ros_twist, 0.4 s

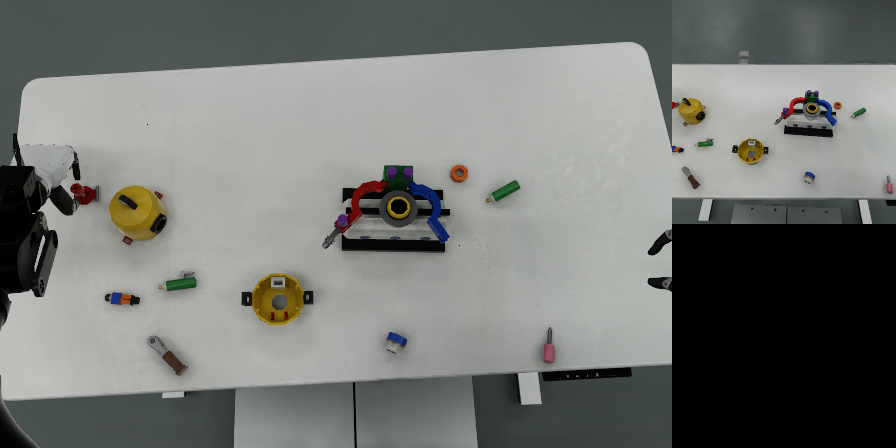R 332 -374 220, 12 80 -59, 98 -18 -5, 31, tips -42 124 188, -44 175 205, -49 122 151, -69 128 142, -89 134 133. L 513 454 31, 2 -17 -98, 99 11 0, 35, tips 37 94 198, 41 164 211, 44 111 155, 65 115 148, 87 119 142. Camera 158 27 959, 30 0 -95, 0 -100 0

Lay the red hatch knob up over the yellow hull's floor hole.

right_twist: {linear: {x: 0.000, y: 0.000, z: 0.000}, angular: {x: 0.00, y: 0.00, z: 0.00}}
right_gripper: {position: 0.036}
right_thumb: {thumb_x: 0.000, thumb_y: 0.000, thumb_z: 0.000}
right_index: {index_x: 0.000, index_y: 0.000, index_z: 0.000}
right_middle: {middle_x: 0.000, middle_y: 0.000, middle_z: 0.000}
right_ring: {ring_x: 0.000, ring_y: 0.000, ring_z: 0.000}
right_little: {little_x: 0.000, little_y: 0.000, little_z: 0.000}
left_twist: {linear: {x: 0.001, y: 0.000, z: 0.000}, angular: {x: 0.01, y: 0.00, z: 0.01}}
left_gripper: {position: 0.000}
left_thumb: {thumb_x: 0.000, thumb_y: 0.018, thumb_z: -0.002}
left_index: {index_x: 0.000, index_y: -0.020, index_z: -0.002}
left_middle: {middle_x: 0.000, middle_y: 0.000, middle_z: 0.000}
left_ring: {ring_x: 0.000, ring_y: 0.000, ring_z: 0.000}
left_little: {little_x: 0.000, little_y: 0.000, little_z: 0.000}
